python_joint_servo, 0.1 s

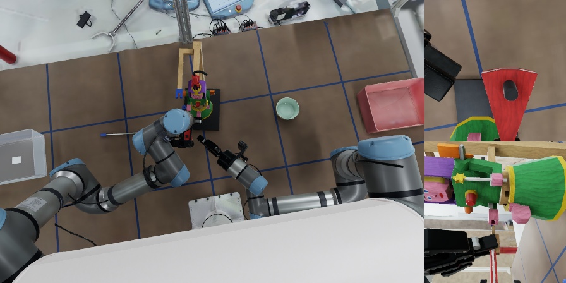R joints 4 -62 94 1 42 99, 367 8 275, 77 63 -10, -7 -6 -100, 31. L joints -33 -139 -111 -71 -100 124, 456 48 285, 26 -6 -96, 23 97 0, 16. Camera 155 -8 1347, 18 -3 -98, -18 -98 -1
right.servo_j([0.073, -1.074, 1.641, 0.011, 0.737, 1.724])
right.gripper.move(0.031)
left.servo_j([-0.579, -2.432, -1.929, -1.241, -1.747, 2.169])
left.gripper.move(0.016)

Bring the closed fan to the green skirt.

right.servo_j([0.073, -1.075, 1.641, 0.010, 0.738, 1.726])
left.servo_j([-0.583, -2.436, -1.921, -1.247, -1.750, 2.172])
left.gripper.move(0.000)
